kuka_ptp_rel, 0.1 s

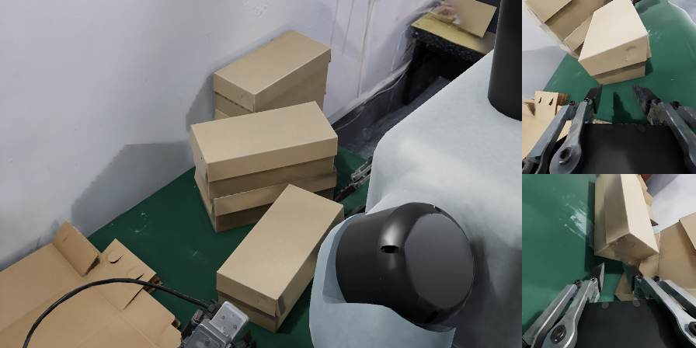R joints -102 35 40 120 -19 26 -36, 309 -166 42, 40 72 -57, 71 16 69, 35. L joints 108 -41 -44 -122 -4 -9 47, 277 146 46, 36 -76 -54, -92 -20 -34, 54. Camera -171 561 888, 51 -55 -66, -73 -68 0

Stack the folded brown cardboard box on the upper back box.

R: PTP_REL {A1 0.60, A2 0.01, A3 -0.57, A4 -0.19, A5 -0.05, A6 -0.15, A7 -0.01}
R: GRIP(34.5)
L: PTP_REL {A1 -0.15, A2 -0.07, A3 0.31, A4 0.17, A5 0.19, A6 -0.09, A7 -0.11}
L: GRIP(53.8)
